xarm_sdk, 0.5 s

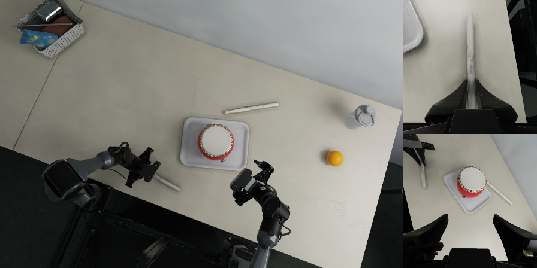R 265 -206 192, 38 44 -81, 91 -36 23, 100. L 156 139 13, -6 -34 -94, -99 14 1, 13. Camera 120 -106 1387, 18 8 -98, 37 -93 0
right.set_servo_cartesian([264.8, -206.1, 192.1, 164.1, -32.4, 77.2])
right.set_gripper_position(850)
left.set_servo_cartesian([155.9, 138.6, 13.2, 179.4, -20.1, -97.6])
left.set_gripper_position(112)

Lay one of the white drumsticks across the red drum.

right.set_servo_cartesian([264.8, -206.1, 192.2, 164.0, -32.4, 77.4])
left.set_servo_cartesian([168.4, 127.0, 91.6, 180.0, -20.0, -98.3])
left.set_gripper_position(65)
